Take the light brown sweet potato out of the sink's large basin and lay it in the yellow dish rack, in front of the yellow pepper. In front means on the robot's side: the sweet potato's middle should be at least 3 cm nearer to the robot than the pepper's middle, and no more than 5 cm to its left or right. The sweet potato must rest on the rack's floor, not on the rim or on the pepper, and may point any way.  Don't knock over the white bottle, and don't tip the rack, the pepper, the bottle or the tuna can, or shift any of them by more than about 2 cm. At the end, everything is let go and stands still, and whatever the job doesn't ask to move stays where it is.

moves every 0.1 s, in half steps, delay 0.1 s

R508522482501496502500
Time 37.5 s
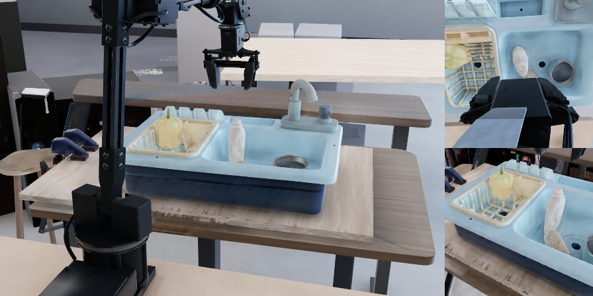C522 R504569487504600501404504528050

R512550459498494505500
R510550456498484508500
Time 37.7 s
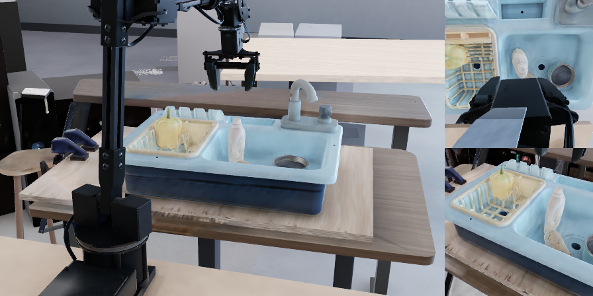C522 R504571486505600502403504524050

R512538464501474511500
R509534470503470514500
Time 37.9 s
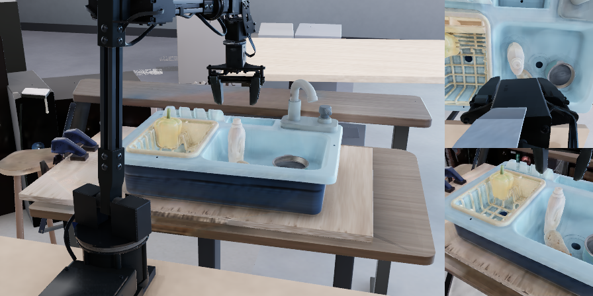C522 R506576482503600503401503512050

R509538470503470514500
R512542471503470514500
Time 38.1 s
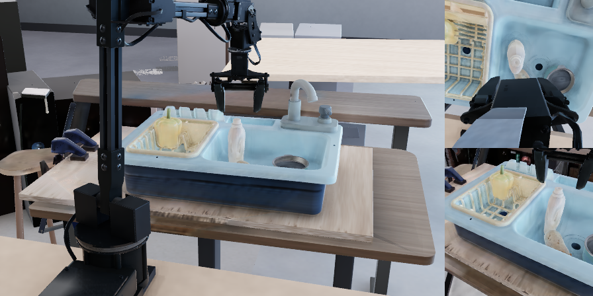C522 R508579480499600504400499499050

R510542472503470514500
R508544473501472515500
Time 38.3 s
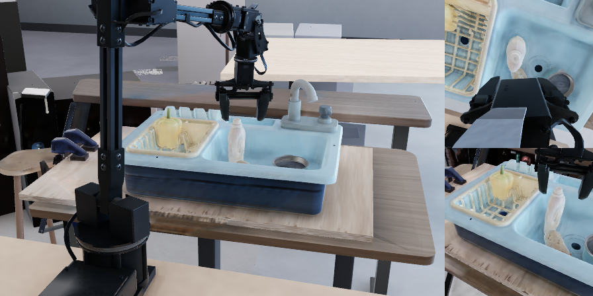C522 R509581478497600506401498489050

R505546475501472515500
R502536483499484512500
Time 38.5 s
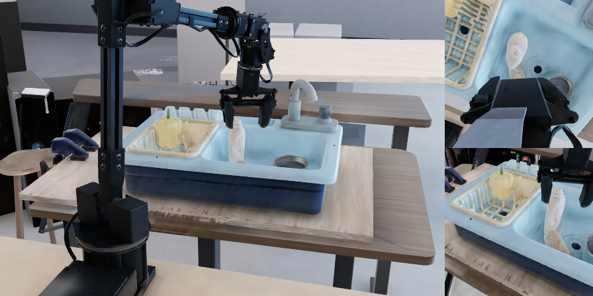C522 R511585476493600507404495474050

R499534485498486510500
R498534488501482511500
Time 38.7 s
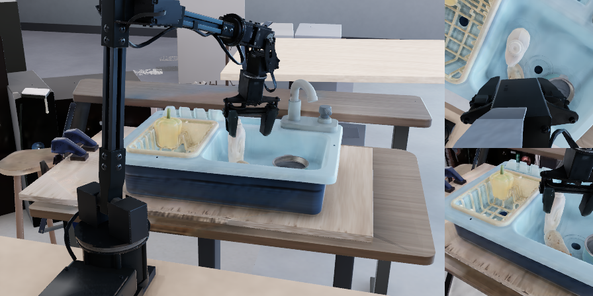C522 R511587475492599506405494470050

R496536488499484512500
R496526488498492510500
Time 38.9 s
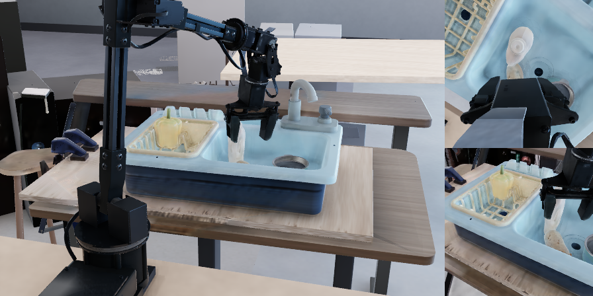C522 R512590474489599506408493461050

R494522492498494510500
R494522492498492510500
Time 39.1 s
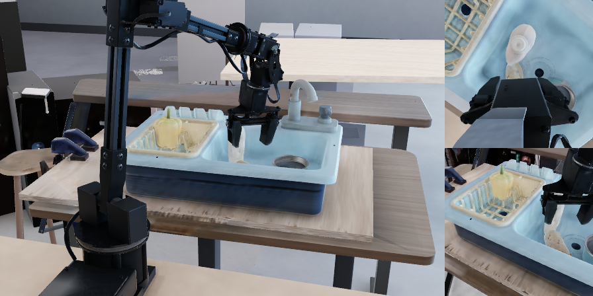C522 R512591474488599506409492458050

R494526492498490510500
R494526492498492510500
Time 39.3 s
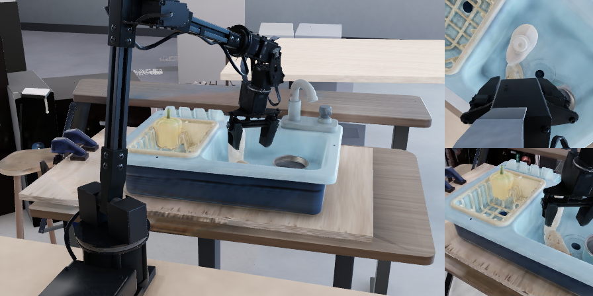C522 R512592474487599506411491455050

R492526493498492510500
R492522493500492509500
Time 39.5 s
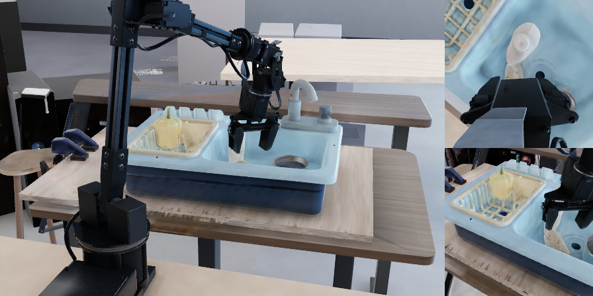C522 R512594474486599505413490452050

R492516493499498507500
R492510493497502506500
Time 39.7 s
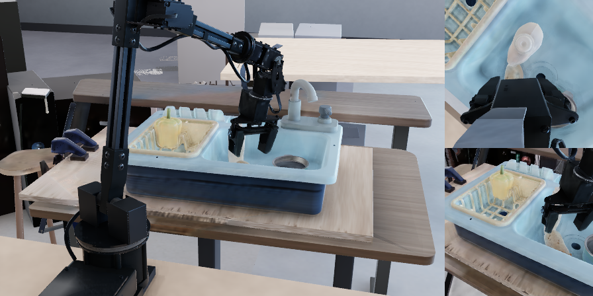C522 R512595474485599505415490449050

R493508495497502506500
R492510493497502506500
